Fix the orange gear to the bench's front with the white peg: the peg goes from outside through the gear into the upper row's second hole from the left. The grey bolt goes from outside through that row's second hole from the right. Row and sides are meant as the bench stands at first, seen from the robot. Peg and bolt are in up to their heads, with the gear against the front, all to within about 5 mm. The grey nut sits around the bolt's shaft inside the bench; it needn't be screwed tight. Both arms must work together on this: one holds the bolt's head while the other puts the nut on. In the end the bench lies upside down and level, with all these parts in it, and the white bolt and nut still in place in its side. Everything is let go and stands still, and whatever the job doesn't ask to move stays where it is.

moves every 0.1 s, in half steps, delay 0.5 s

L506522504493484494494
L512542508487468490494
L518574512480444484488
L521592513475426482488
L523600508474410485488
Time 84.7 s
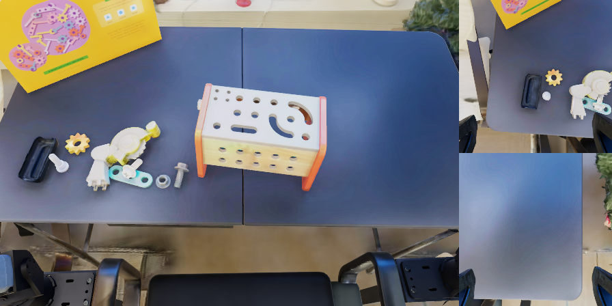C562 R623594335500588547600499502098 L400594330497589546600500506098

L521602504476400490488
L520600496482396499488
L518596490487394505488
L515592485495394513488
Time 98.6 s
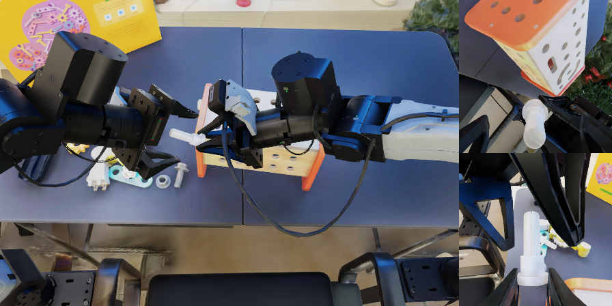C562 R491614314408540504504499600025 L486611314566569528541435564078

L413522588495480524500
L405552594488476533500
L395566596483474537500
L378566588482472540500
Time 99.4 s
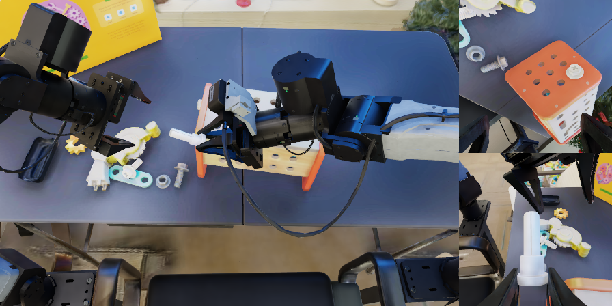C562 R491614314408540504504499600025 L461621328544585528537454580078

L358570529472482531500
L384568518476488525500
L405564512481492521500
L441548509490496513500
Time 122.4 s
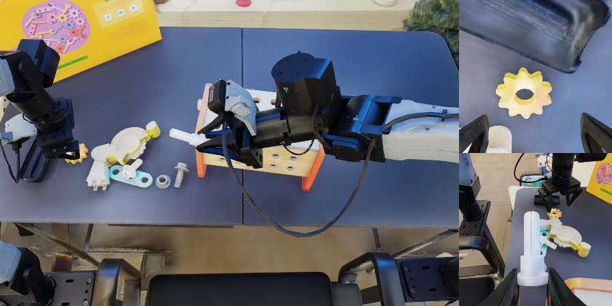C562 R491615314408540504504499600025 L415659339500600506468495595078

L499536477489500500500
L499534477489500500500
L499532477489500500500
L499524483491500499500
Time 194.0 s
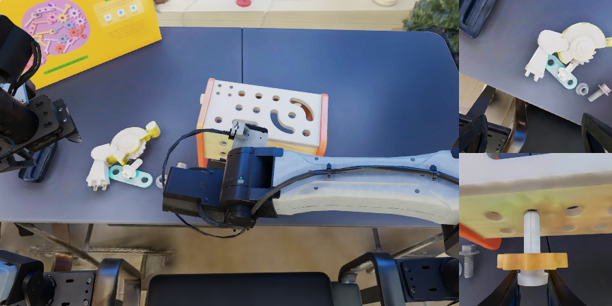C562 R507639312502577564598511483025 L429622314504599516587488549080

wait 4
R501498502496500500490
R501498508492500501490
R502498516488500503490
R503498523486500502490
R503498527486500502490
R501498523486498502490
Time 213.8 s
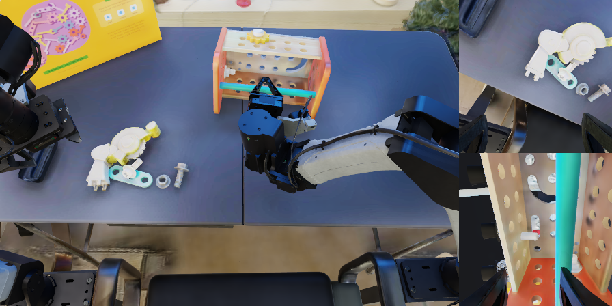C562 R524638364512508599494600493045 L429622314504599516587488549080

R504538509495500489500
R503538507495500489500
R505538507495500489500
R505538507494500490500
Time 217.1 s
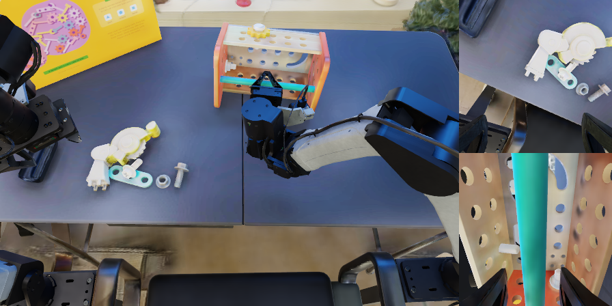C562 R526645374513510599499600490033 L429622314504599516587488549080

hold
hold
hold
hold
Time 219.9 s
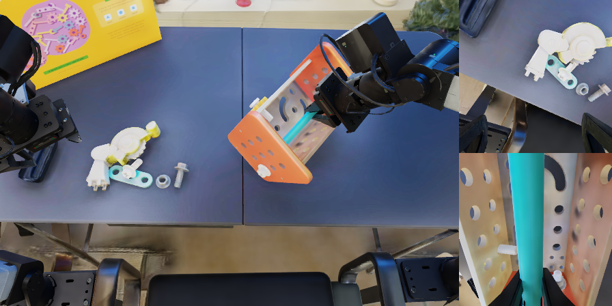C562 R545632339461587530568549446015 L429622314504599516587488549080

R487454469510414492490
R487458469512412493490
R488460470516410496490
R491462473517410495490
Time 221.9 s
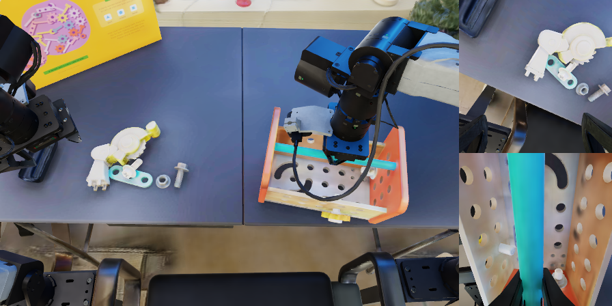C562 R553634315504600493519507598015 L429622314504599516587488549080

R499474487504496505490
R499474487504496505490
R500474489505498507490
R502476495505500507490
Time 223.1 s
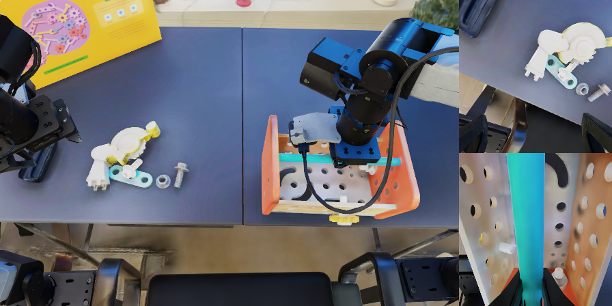C562 R553631312503600494504506600015 L429622314504599516587488549080

R495498504
R495500504
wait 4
R500508500
R500514500497500497490
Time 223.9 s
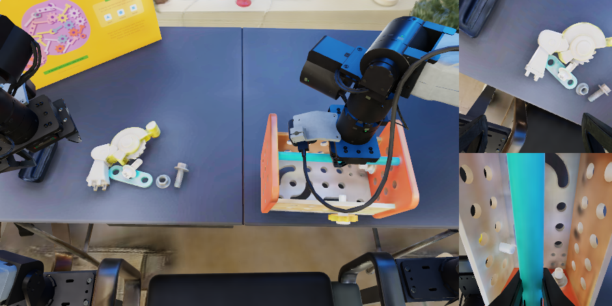C562 R553631312502600495505505600015 L429622314504599516587488549080

R502520499496500495490
R502526499496500495490
R502522499496500495490
R504522498
R507526497496500495490
R507526495496500495490
R508526494496500495490
R510524494495500493490
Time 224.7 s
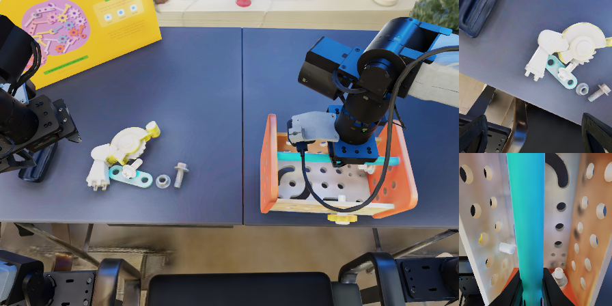C562 R552631313502600494505505600015 L429622314504599516587488549080

R510522494495500493490
R510522494495500493490
R510522494495500493490
R508518494496500495490
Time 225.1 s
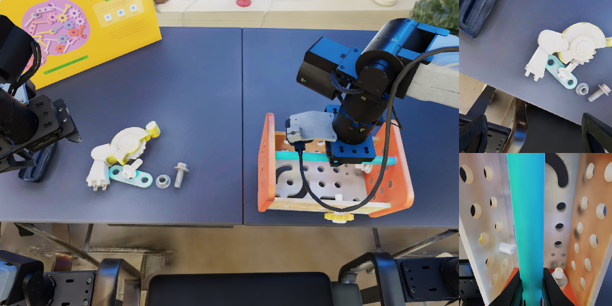C562 R552632313501600495505505600015 L429622314504599516587488549080

R506512498
R502506499
hold
hold
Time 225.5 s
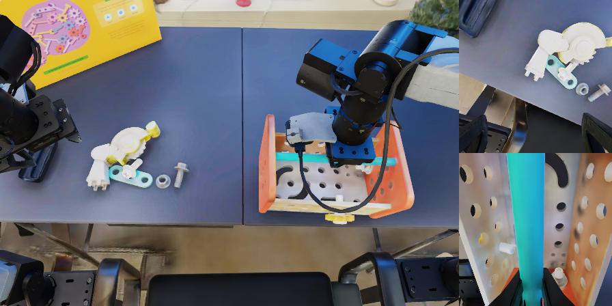C562 R552633313502600494505506600015 L429622314504599516587488549080

hold
R504502498
R504502498
hold
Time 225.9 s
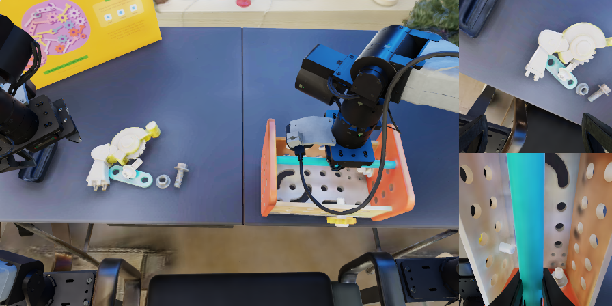C562 R553635312504600493505507600015 L429622314504599516587488549080

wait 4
R502502499499498498532 L516510508497516503495
R502502499499498498532 L535518516495532504495
R502500499500500500522 L558532524494556507490
L574540527493572509490
R496480500 L585546523491584510490
R494462500500498506500 L591550520492592512490
R474432500506496519500 L598552516493596509490
R458408498510494535500 L600552510495596509490
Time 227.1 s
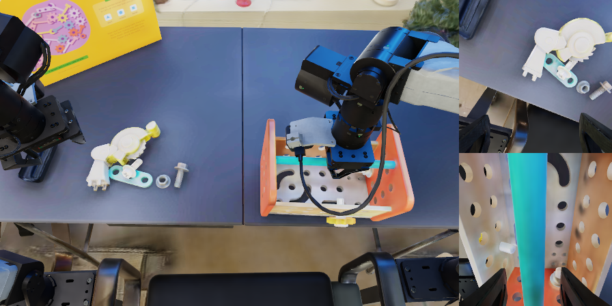C562 R553635312504600493505507600046 L433625316504599513592491538072

R446394490511490547500 L595558504494592507490
R440388480510488554500 L588564498496586506490
R444408476507486549500 L570564497497570503490
R451428477504488542500 L553562493497556503492
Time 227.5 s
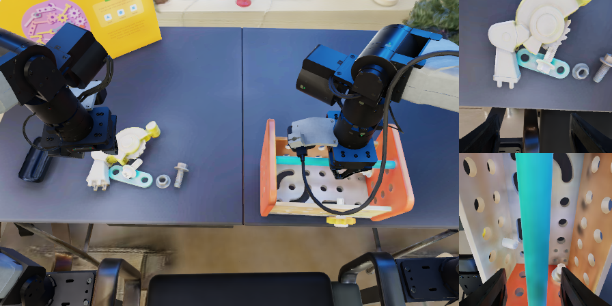C562 R553633312505600492505508600046 L445633318503600506600497501058

R465454484503490527500 L527554491495536504500
R474468489501494517500 L510550487494522507500
R480474493501494513500 L502534488496512506500
R481474495501496513500 L502522490497508503500
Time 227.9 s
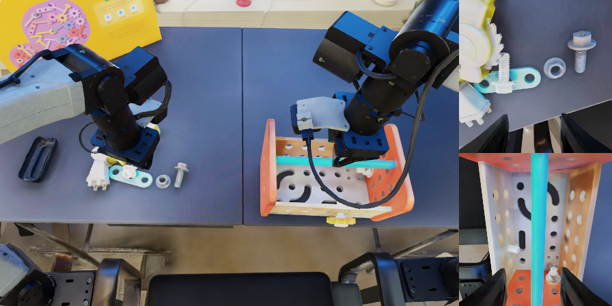C562 R548620311486599498501502600046 L460644319501600501590500457042

R481476495503496512500 L501514493497506503500
R481476497503496512500 L501512493497506503500
R486480497502496510500 L501512493497506503500
R492486497500498506500 L501512493497506503500
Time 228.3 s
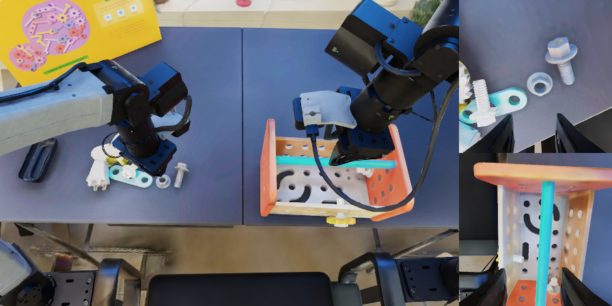C562 R545616310476597498498501600046 L465651319501600501582500443037

R495492498 L500510494
R497496499 L498508496
L499504498
hold
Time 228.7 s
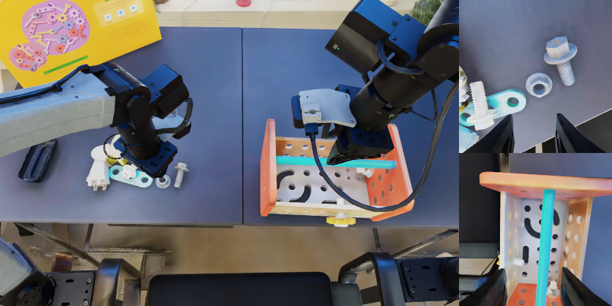C562 R543614309474596498497501600046 L466652319501600501581500441037

hold
hold
hold
L503514501500496500500
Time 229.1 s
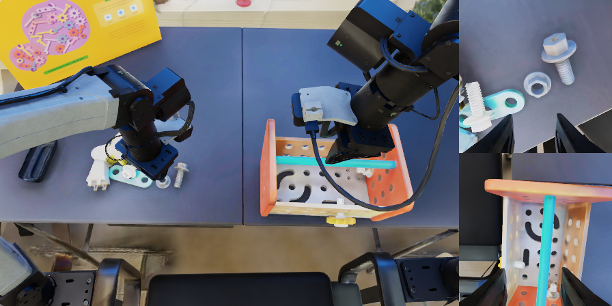C562 R542613309471596498496501600046 L466653318499600499580500440037

L503528503500492500500
L503538501498490501500
L500536500498490501500
L500526500500490500500
L499520498500492500500
L499518498500492500500
L499518498498494501500
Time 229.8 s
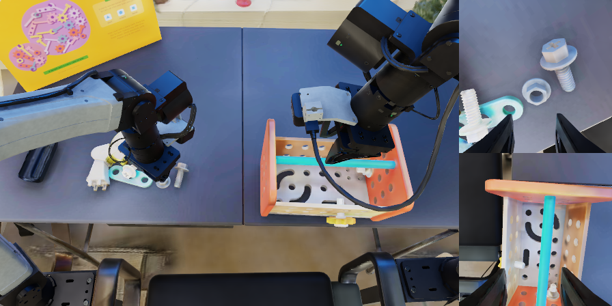C562 R542613309471596498496501600046 L466656318500600500580500440037

L499512498499494503500
L500512500
L501512502
L498510501
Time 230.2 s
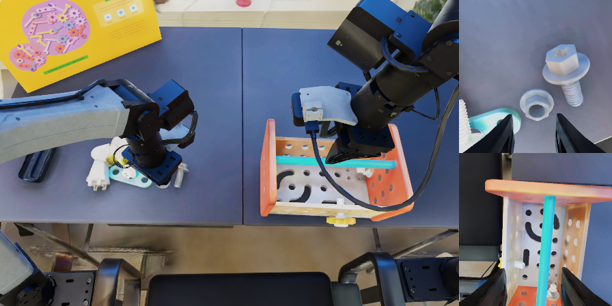C562 R542613309471596498496501600046 L467661318500600500581500442037

L497508499
L500506500
L500504500
L497504499
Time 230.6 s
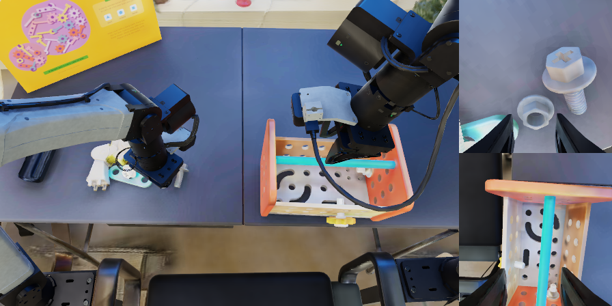C562 R542613309471596498496501600046 L467664318500600500582500442037

hold
hold
hold
hold
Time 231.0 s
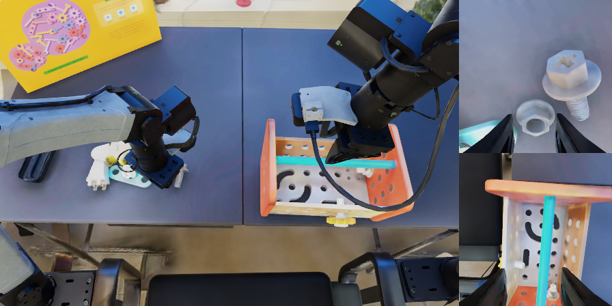C562 R542613309471596498496501600046 L467665318500600500582500442037

L498500501500498500495
L498500501500498500495
L500500500500500500490
L501498502500500500490
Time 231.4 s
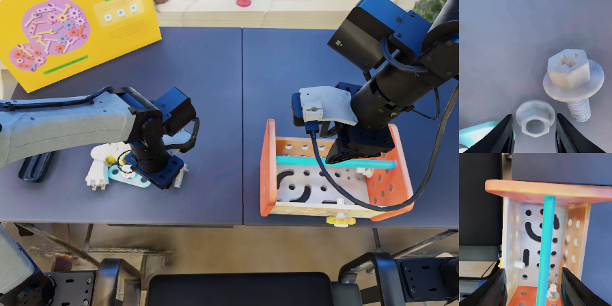C562 R542613309471596498496501600046 L467665318499600499582500443037

L501498502500500500490
L501498502500500500490
L501498502500500500490
L501498502500500500490
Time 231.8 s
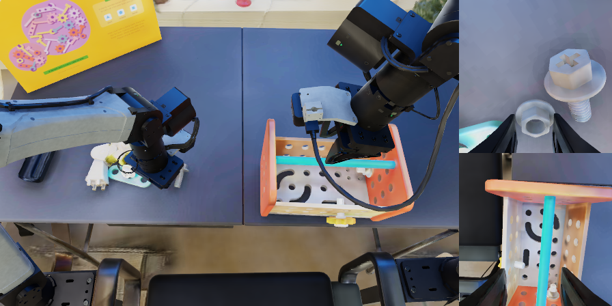C562 R542613309471596498496501600046 L467666318499600499583500444030

L501498502500500500495
L501498502500500500495
L501498502502500499495
L503498501501500497505
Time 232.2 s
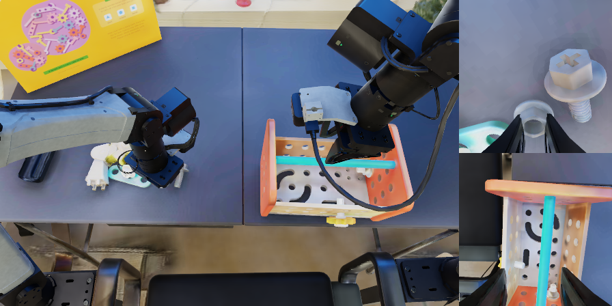C562 R542613309471596498496501600046 L467666318499600499583500444020

hold
hold
L495478493
L488458486
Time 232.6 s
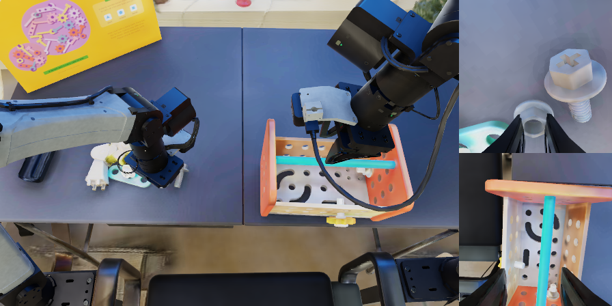C562 R542613309471596498496501600046 L467666318499600499583500444020

L492436482508494492500
L505416485516490482500
L524418484524476468500
L536430476525468461500
L553442471524456449500
L565444469520450440500
L566442461512446430500
L562440457503446425500
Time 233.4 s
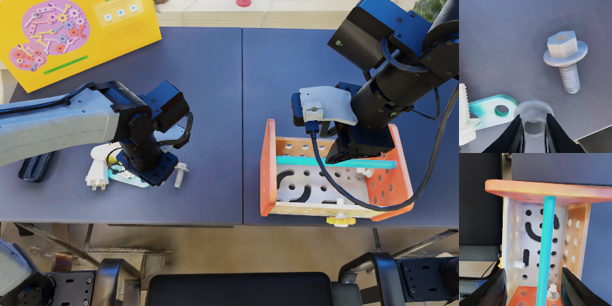C562 R542613309471596498496501600046 L466655316505600505585499448020

R466494497501492502500 L553436450491450421500
R433490491502482506500 L547432446484456420500
R389496479502472506500 L538428441476462417500
R364516470499466503500 L532428437472468416500
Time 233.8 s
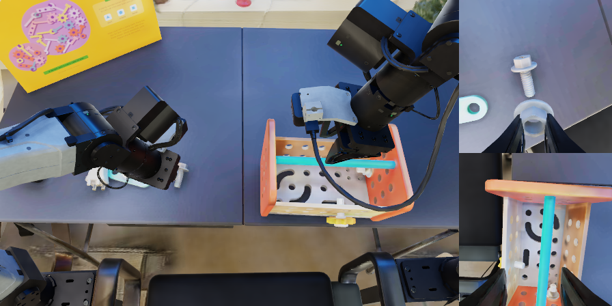C562 R542613309471596498496501600046 L476647314529593524590481461020

R358532462498464501500 L526434437465476421500
R367540458498466501500 L523440441462482425500
R396546463496472502500 L525460457465488441500
R420552469496480500500 L528478469468492455500
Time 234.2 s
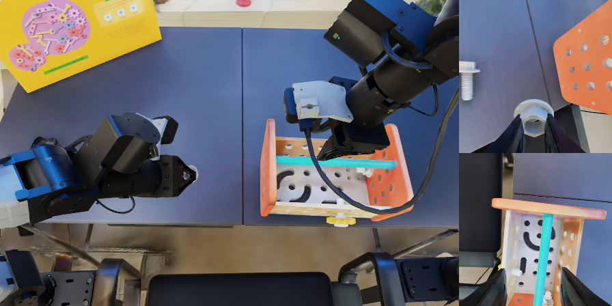C562 R533607307465594500488495599046 L487633306564567537576438482020

R454552483494488496500 L531498487477496475500
R472548490494494496500 L534516499485498489500
R485540495493496494500 L528522504490498498500
R495538493492498492500 L520514500
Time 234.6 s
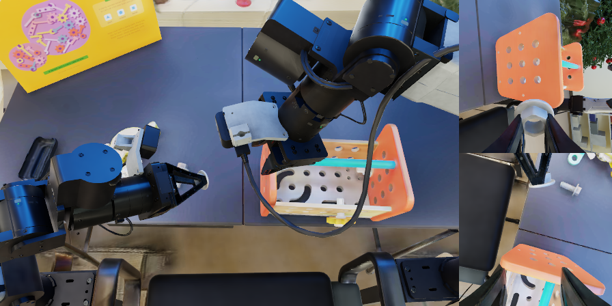C562 R513609302463593496472493596046 L493622298583542538547412495020

R499540492492498490500 L511502500
R499540492492498490500 L506492500
R499540492492498490500 L504490498
R501542491491498489500 L502488499
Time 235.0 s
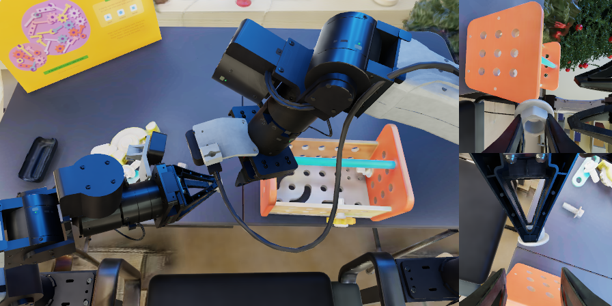C562 R504612300460591495467490594046 L499622297587534535533406507020

R500536494492498490500 L502488499
R500528496495498493500 L502488499
R501514497 L502490499
L500490500
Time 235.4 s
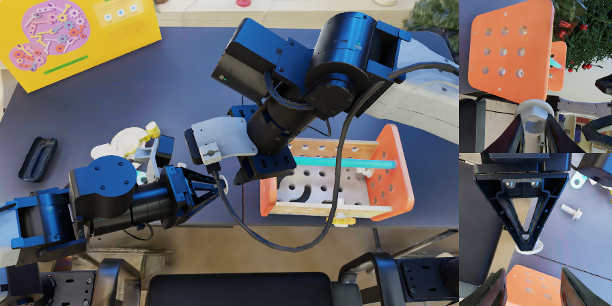C562 R504613299460592495466491594046 L500623297587535535534406509020

L500492500
L500492500
L500492500
L500492500
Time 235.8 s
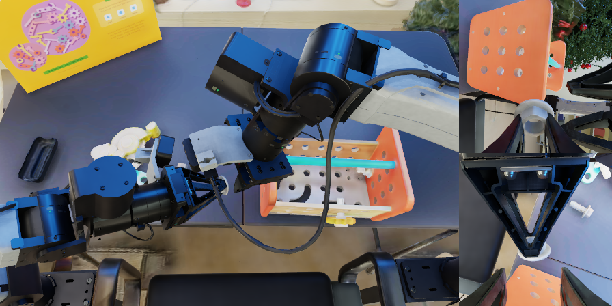C562 R504617299464593492466495594046 L500623297587534535534406508020

L500494500
L500494500
hold
hold
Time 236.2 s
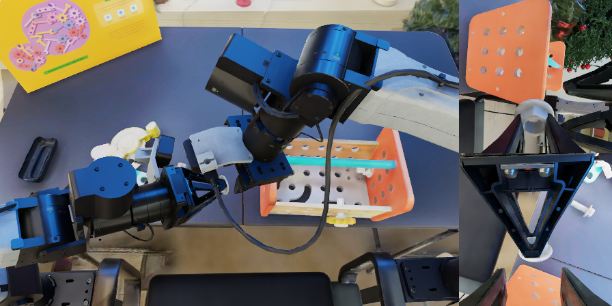C562 R504617298464593491465495594046 L500623297587534535533406508020

hold
hold
R494504500501498502500
R489508500500496504500
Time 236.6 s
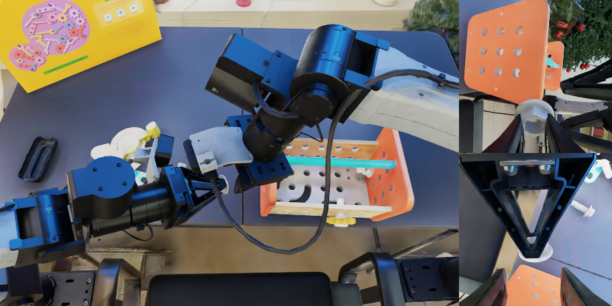C562 R504617298464593491465495594046 L500622297587533535533406508020

R489514500500496504500
R494522496498494501500
R500524494
R500522494
R500524494
R500520494
R501518493
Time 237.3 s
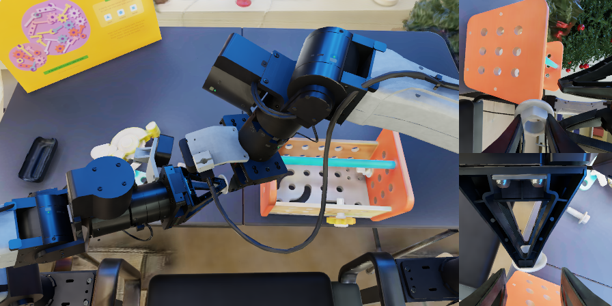C562 R502618299461592492464493593046 L500622297587533535533406508020

R502514495
R504514494
R505512496
R505512496
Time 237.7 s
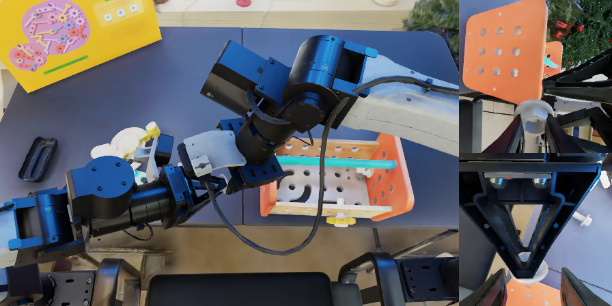C562 R501620299461592491463493592046 L500622297588533535532406508020

R505510496
R505510496
R503506497
hold
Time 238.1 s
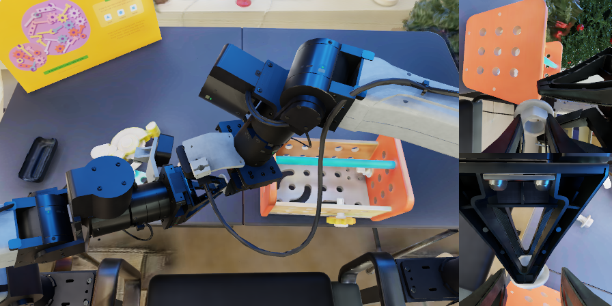C562 R501621299461592491462493592046 L500622297588533535532406508020

hold
hold
R500502500
R500504500
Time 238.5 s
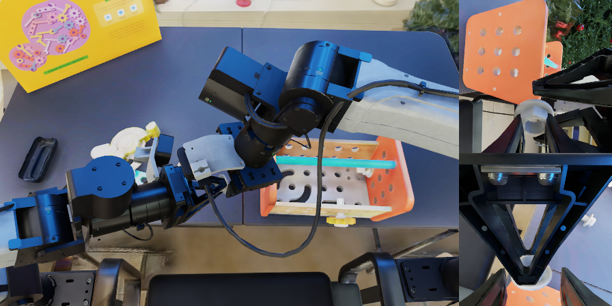C562 R501622298462592491462494592046 L500622297588533535532406508020

R500506500
R497504499
hold
hold
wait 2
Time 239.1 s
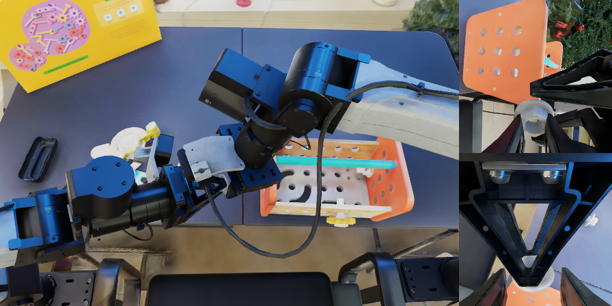C562 R501623298462592490462494592046 L500622297588533535532406508020

R501500502501500502494
R501500502501500502494
R503498501500500500488
R501492502501500502488
R500492500501500502488
R500492500501500502488
R500492500501500502494
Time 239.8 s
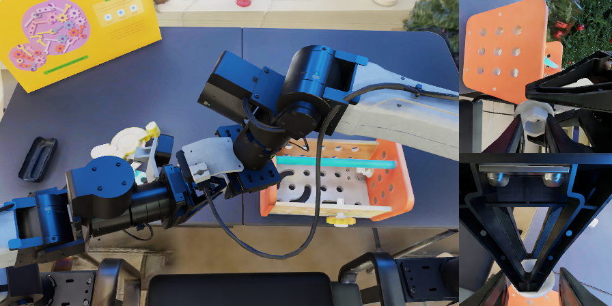C562 R501623298462592490462494592042 L500622297588533535532406508020

R500492500501500502494
R500492500501500502494
R500492500501500502504
R500492500
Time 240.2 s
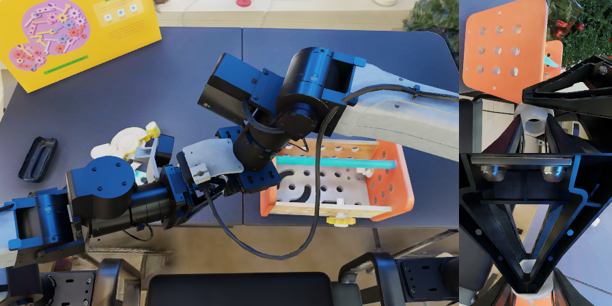C562 R501624298462592490462494592032 L500622297588533535532406508020

R500494500
R500494500
R500494500
R500494500
R500494500
R500494500
R500494500
R500494500
R500494500
R500494500
R500494500
R500494500
R500494500501500502490 L501500502500500500526
R500496500 L501502502500500500526
L500502500500500500514
hold
R498506501
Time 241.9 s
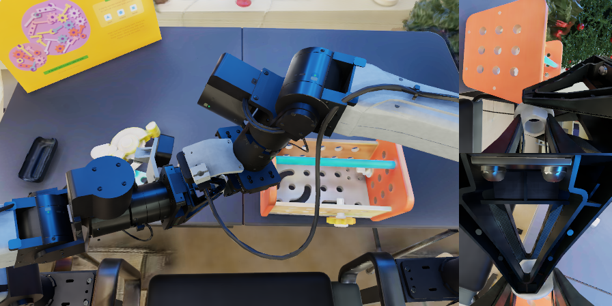C562 R501624298462592490462494592032 L500622297588533535532406508020

R498506501
R498506501
R498506501
R498506501 L486496493
